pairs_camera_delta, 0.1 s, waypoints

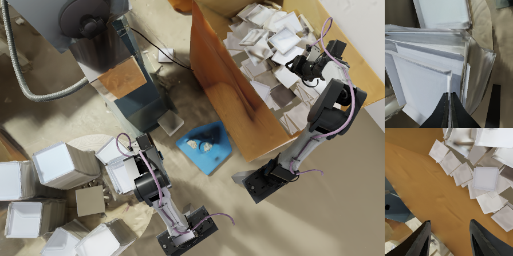R 403 -247 1108, -36 -26 90, 83 36 43, 40. L -235 158 1177, -50 24 83, 75 -36 56, 2. Camera 1319, 0 -19 -98

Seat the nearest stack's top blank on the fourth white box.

R: position x=+0 y=+1 z=+1 rotation rx=+0.2 ry=-0.3 rz=-0.4 grip=+1 | L: position x=-5 y=-10 z=+7 rotation rx=+1.6 ry=-0.8 rz=+0.2 grip=-1
